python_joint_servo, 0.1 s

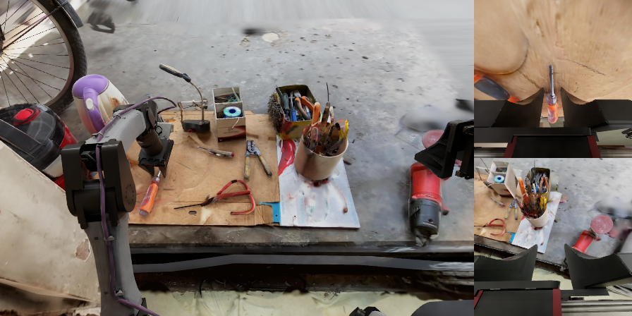R joints -44 80 88 -59 -48 -40, 305 -372 295, 83 24 -51, 26 -97 -3, 59. L joints 6 134 110 -59 1 12, 444 278 14, 13 0 -99, -12 -99 -1, 36. Camera -8 3 700, 59 3 -80, 1 -100 -2
right.servo_j([-0.775, 1.394, 1.539, -1.022, -0.841, -0.697])
right.gripper.move(0.059)
left.servo_j([0.097, 2.332, 1.918, -1.028, 0.017, 0.214])
left.gripper.move(0.036)

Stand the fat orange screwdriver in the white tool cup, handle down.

right.gripper.move(0.060)
left.servo_j([0.097, 2.328, 1.911, -1.024, 0.018, 0.214])
